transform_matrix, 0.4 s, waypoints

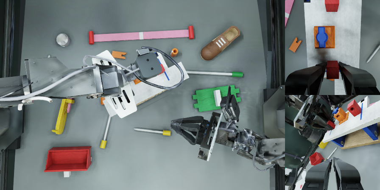R -12 -87 121, 29 91 -31, 50 -42 -76, 0. L 85 52 116, 7 -17 -98, -90 -44 1, 20. Camera 24 -4 714, 7 0 -100, 0 -100 -1
right matrix: 0.818 0.497 0.288 -0.012 -0.063 -0.420 0.905 -0.087 0.571 -0.759 -0.313 0.121; gripper: 0.000
left matrix: 0.435 -0.898 0.067 0.085 -0.883 -0.440 -0.166 0.052 0.179 0.013 -0.984 0.116; gripper: 0.020

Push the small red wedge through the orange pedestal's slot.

right matrix: 0.999 0.043 -0.003 -0.020 0.026 -0.553 0.833 -0.128 0.034 -0.832 -0.553 0.127; gripper: 0.033
left matrix: 0.317 -0.947 0.053 0.098 -0.933 -0.322 -0.161 0.060 0.170 0.001 -0.986 0.112; gripper: 0.000
